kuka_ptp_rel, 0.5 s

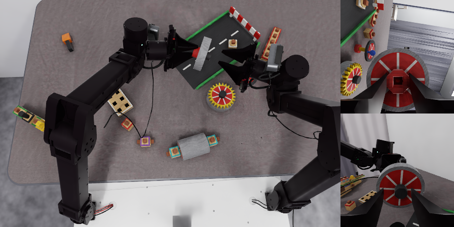R joints 1 108 49 70 -67 16, 415 -143 199, 38 92 6, 92 -37 -12, 41. L joints -23 128 95 15 63 -82, 454 -57 182, 5 -99 -13, 16 -13 98, 32. Camera 76 32 765, 30 -1 -95, -5 -100 0

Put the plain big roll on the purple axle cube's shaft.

R: PTP_REL {A1 0.05, A2 -0.06, A3 -0.07, A4 0.03, A5 0.03, A6 0.30}
R: GRIP(39.9)
L: PTP_REL {A1 0.01, A2 0.06, A3 0.12, A4 0.45, A5 -0.08, A6 -0.08}
L: GRIP(0.0)
